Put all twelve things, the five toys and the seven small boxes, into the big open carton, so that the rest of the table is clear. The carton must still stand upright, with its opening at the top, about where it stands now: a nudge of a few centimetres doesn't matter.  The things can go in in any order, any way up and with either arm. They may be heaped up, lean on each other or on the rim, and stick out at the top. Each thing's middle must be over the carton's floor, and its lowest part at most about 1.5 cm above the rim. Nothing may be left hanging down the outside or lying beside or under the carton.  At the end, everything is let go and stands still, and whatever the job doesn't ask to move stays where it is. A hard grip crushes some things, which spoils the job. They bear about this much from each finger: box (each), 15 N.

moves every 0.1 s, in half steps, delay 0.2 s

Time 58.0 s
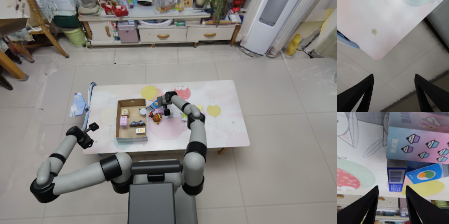C563 R490809431493591541402501480039e533719349 L376776341499600500573501432059e390679269

R497514500
R497506500500500500495
R497502500500500500495
R497500500502500501495
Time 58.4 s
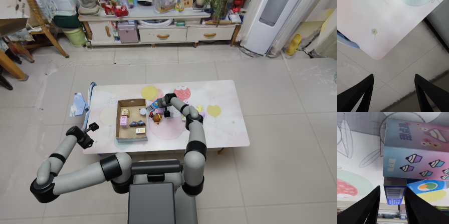C563 R489814430493591540402501480032e531721349 L376776341499600500573501432059e390679269

R499500502502500501495
R500500500500500500495
hold
hold
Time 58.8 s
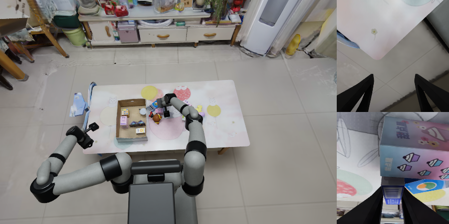C563 R489813430492591541402501480025e531721349 L376776341499600500573501432059e390679269

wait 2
R500500500500500500495
R500500500500500500495
R500500500500500500495
R500500500500500500508
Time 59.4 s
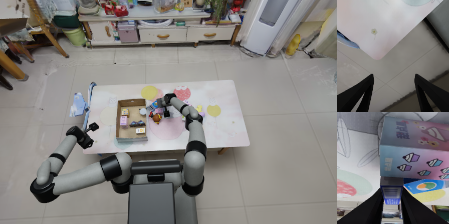C563 R489813430492591541402500480023e531721349 L376776341499600500573501432059e390679269

hold
hold
hold
hold
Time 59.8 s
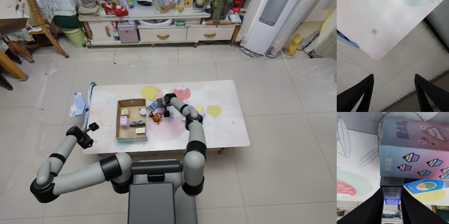C563 R489813430492591541402500480023e531721349 L376776341499600500573501432059e390679269

hold
R500486500
R500470500
R500450500
R502432504
R487412500
R475402491501502498500
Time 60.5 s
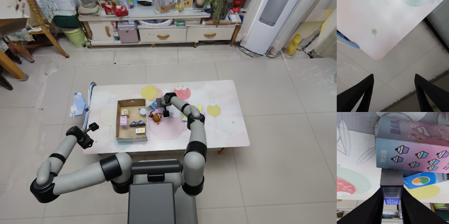C563 R487807429491591540402499480023e534717349 L376776341499600500573501432059e390679269

R440398477501504498500
R418402465502506497500
R397428454504506498500e489482501
R386448448503508500500e475500506
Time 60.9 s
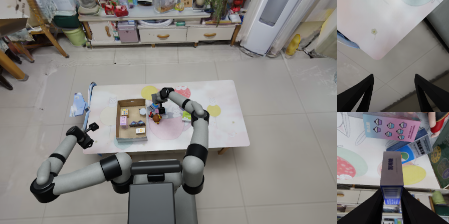C563 R477788424493592540401499483023e536709349 L376776341499600500573501432059e390679269

R372472440499508502500
R367492433498506499500
R372524434498504499500
R377552433497504500500
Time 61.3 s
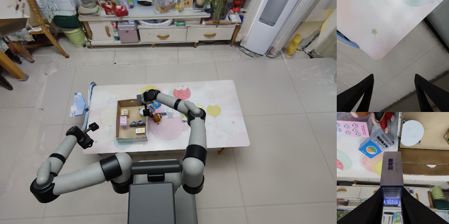C563 R457780416496590543401500489023e530708349 L376776341499600500573501432059e390679269

R414592451e432574496
R444612467498504499500e442582491
R475604481
R489582489
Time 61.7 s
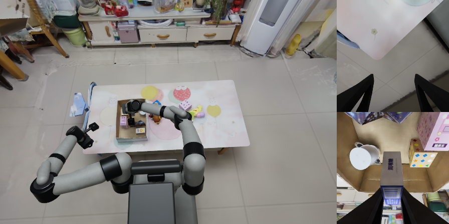C563 R435792406496590542400500491023e516717349 L376776341499600500573501432059e390679269

R486552495
R488536496
R491526495
R495522496
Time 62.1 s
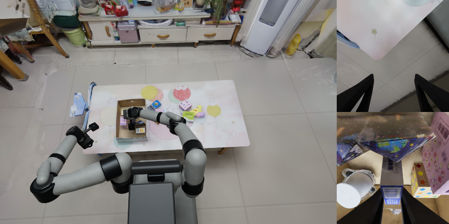C563 R434809405498591542400501493023e510727347 L376776341499600500573501432059e390679269

R496512499
R496502499
R494498498502500501514
R496498499502500501513
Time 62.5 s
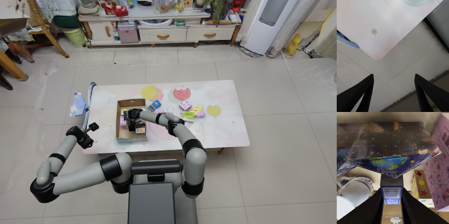C563 R434812404498591541400501493023e508728347 L376776341499600500573501432059e390679269

R497500498500498500508
hold
hold
hold
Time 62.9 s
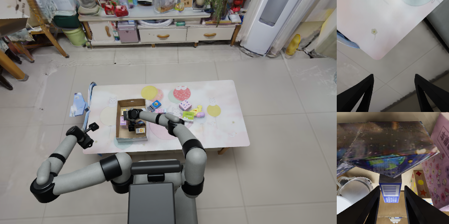C563 R433812404498591542400500493035e509728347 L376776341499600500573501432059e390679269

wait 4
R507456498500502500500 L513460503500502500500
R512412497 L527422508
R554390496498514503500 L571436529507508500500
R597396499497526508500 L604476539509512502500
R640434492494532505500 L636514539507518498500
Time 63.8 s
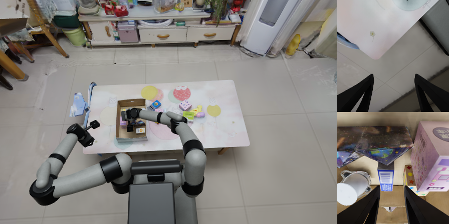C563 R432801400495592540400498492035e515724348 L381767343500600501572501431059e391678268

R657456489492536504500 L640526544510522497500
R660476479491538505500e644486470 L634528542511522499500
R658486472490540507500e638492455 L634530542511524499500
R654494470487544510500 L638530540510526500500
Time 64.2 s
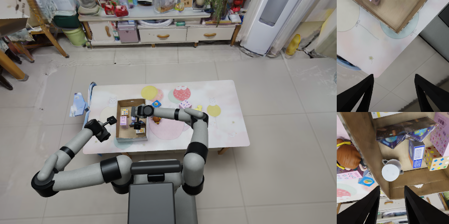C563 R458786395496593537402490514035e544716346 L408769353500600509563507423059e388683279

R656500468484546511500 L638532538510528500500
R651496467484548511500 L641532540511530499529e520542616
R648494465486550512500 L638530540513528500529e533542618
R649494463487550510500 L633524547515528504516
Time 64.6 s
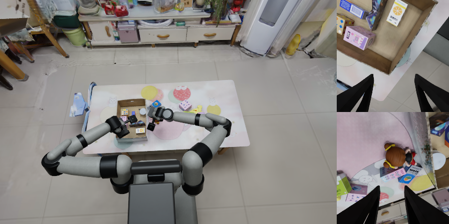C563 R487784388497596529412484544035e567711334 L436776361502599517547514413072e389692299

R649494463485550509500e576460404 L636522549518530503500
R648492465487552507500e563454402 L638534538513528503500
R646494464487552507500 L637534535512528504500
R646492461487552507500 L639530539512528504500e598548593
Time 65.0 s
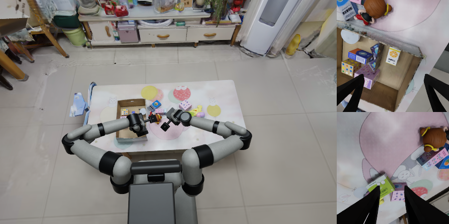C563 R514782380498598521433483572035e582702317 L462781371503596528529526408087e399702322

R648490462486552505500 L638526540515528504500e608538580
R645488462488550503500 L636526539515526507500
R644486464490548503500 L640522542515524507500
R645486465492546501500 L639528536512524507500
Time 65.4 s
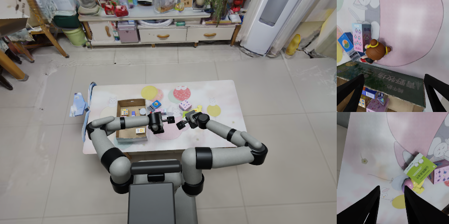C563 R538781373498599512459488590035e587693301 L485787378505594535514534407087e416712337

R648486465490544500500 L638528533511522506500
R644484464490540500500 L639530539512520504500
R644480464493538500500 L639532539510520503500
R638480462494532498500 L616548539508516503500
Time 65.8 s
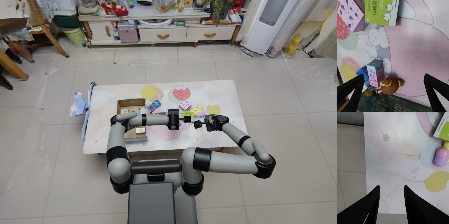C563 R569780364498600504491496600035e587684286 L514793389505590544497544410087e444716345

R634482464494528498500 L600562541505514504500
R600488471496520499500 L561560529502508501500
R571490476496514499500 L535546517
R529498485496506502500 L518526503
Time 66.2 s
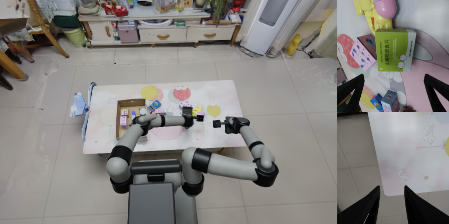C563 R595777358501600502510497599035e585680280 L532804399506587548488549413087e464720344

R512498491 L504512498
R502498494 L502504497
R502498494 L502504497
R502498494 L504504495
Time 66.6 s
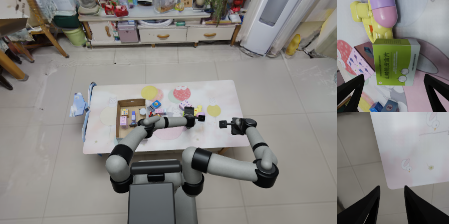C563 R598777357500600502511498599035e585679280 L533807400507588548488548413087e469722342

R502498494 L504504495
R502498497 L502502497
hold
hold
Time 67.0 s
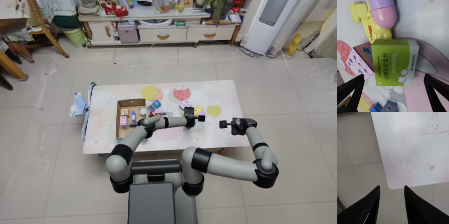C563 R598776357500600501512499599035e585679280 L533807400507588548488548413087e469723342

hold
L504520508
L504540518
L501540518499500502495
L501530511499500502495
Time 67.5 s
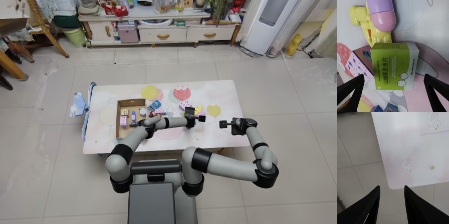C563 R598776356499600501512499599035e585679280 L534810401508588548487548413087e470724342

L508516506500500500495
L505512504
L500506503500500500495
L498502503500500500495e493508502
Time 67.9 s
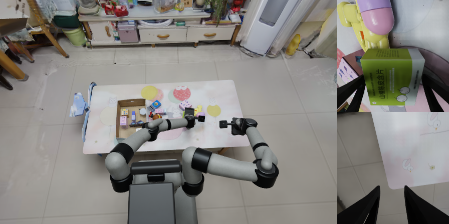C563 R598776356499600501512499599035e585679280 L535816403507588547487548413081e474727340

L496500502500500500495e493508502
L496502499498498499495
L489504501499496502495
L489504501499496502495
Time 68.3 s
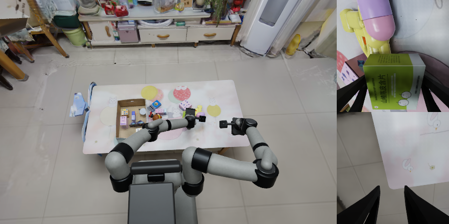C563 R598776356499600501512499599035e585679280 L536815403509587548486548414073e474728339

L494502501
L496502502
hold
L497502500
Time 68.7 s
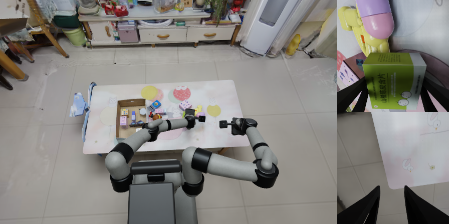C563 R598776356499600501512499599035e585679280 L536816403508588547486548413068e474728340

L497502500500498500495
L497502500500498500495
L497502500500500500495
L497502500500500500508
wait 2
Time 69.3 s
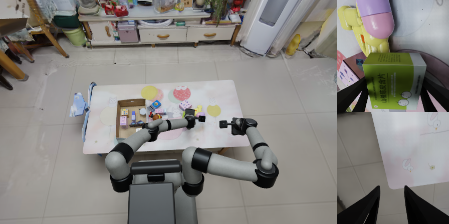C563 R598776356499600501512499599035e585679280 L536816403508588547486548413068e474728340

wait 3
L498488493
L498474486
L493456482
L499438484
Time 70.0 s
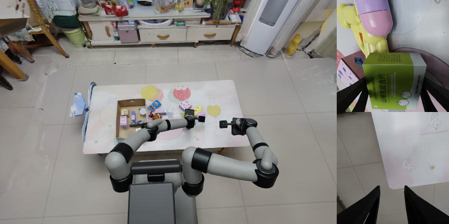C563 R598776356499600501512499599035e585679280 L534816402507588546487547413068e472727340

L482424484503502500500
L462418481500500500500
L421418495496496502500
L394422507492496501500
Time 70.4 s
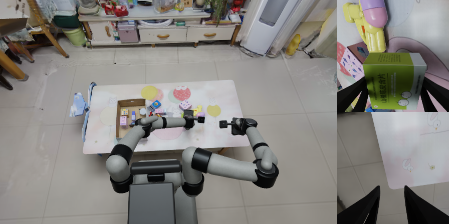C563 R598776356499600501512499599035e585679280 L530803395508590543488544411068e460720344

L370438521489494501500e386438501
L367452526489492501500e390444489
L371464530487494500500
L374468529484494501500
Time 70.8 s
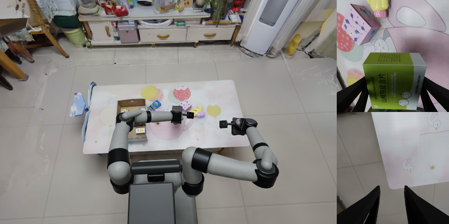C563 R598776356499600501512499599035e585679280 L506792396505593535493535407068e441708344

L372470528483494502500
L375472525483494502500
L375470528483494502500
L373470531485494503500
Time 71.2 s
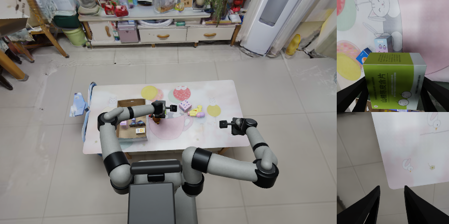C563 R598776356499600501512499599035e585679280 L480788400504598521498521402068e425698339

L368472535486494505500e453478469
L370474531486494502500e459488474
L376490531487494500500
L372504528488494503500
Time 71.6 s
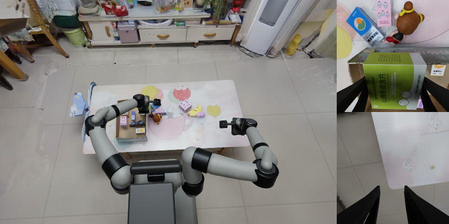C563 R598776356499600501512499599035e585679280 L456784405502599510502510401068e417694333

L396538521489498504500
L418564518490500503500
L462574506493502500500
L498568503
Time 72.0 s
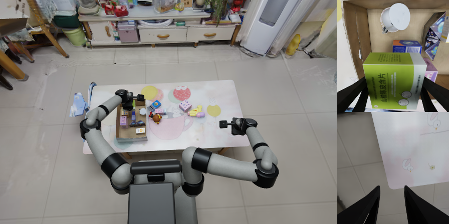C563 R598776356499600501512499599035e585679280 L427790410500600502509502400068e412697332

L524548508501506498500
L524534511503506500500
L514520511
L513514510
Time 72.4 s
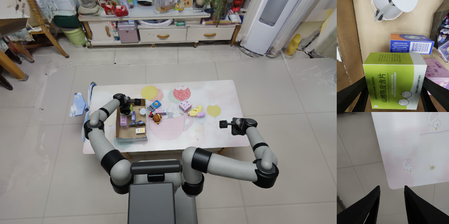C563 R598776356499600501512499599035e585679280 L425802409501600499509499400068e412705334

L517504511503506500500
L517498511503506500500
L516492512503504500514
L514492511503504500513
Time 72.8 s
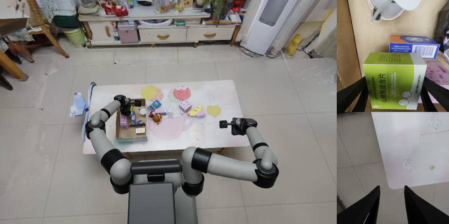C563 R598776356499600501512499599035e585679280 L425805409501600499509499400068e413707335

L514492511503504500508
L514494511
L511494509
L506496505
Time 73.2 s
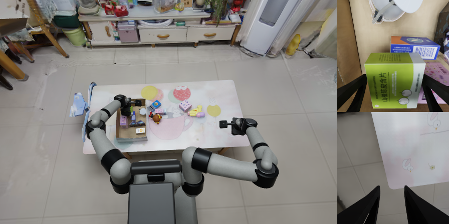C563 R598776356499600501512499599035e585679280 L426805410501600499509499400079e413707335

hold
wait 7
L507462500
L514422498
L557414501
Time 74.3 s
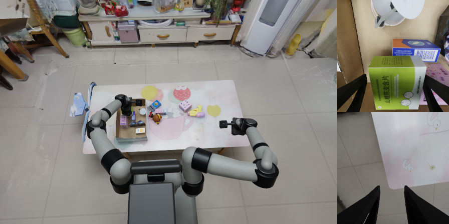C563 R598776356499600501512499599035e585679280 L427803411501600500507500400079e414705335

L585430505
L620472499496498499475
L645498495494500498475
L645510495496500499487
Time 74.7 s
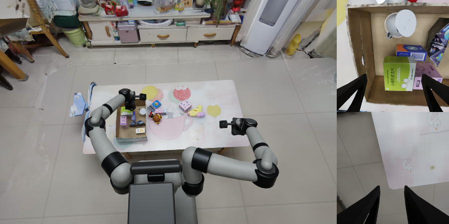C563 R598776356499600501512499599035e585679280 L438789413500600502509502400074e417698335

L641514497
L631530500e574546534
L627542499e581556529
L603572491494498498500
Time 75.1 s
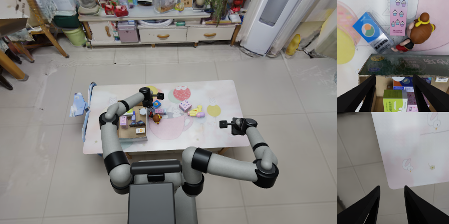C563 R598776356499600501512499599035e585679280 L470789415500600503508503400053e433704343

L581588486494498498500
L543578490
L519560492
L504532495
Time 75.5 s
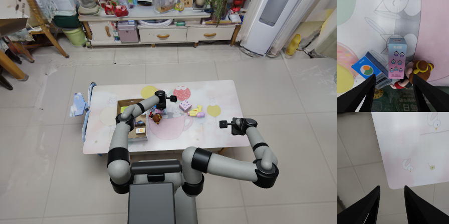C563 R598776356499600501512499599035e585679280 L487803414501600500508500400053e446713346

L498514496
L500506497
L500504497
L500504497
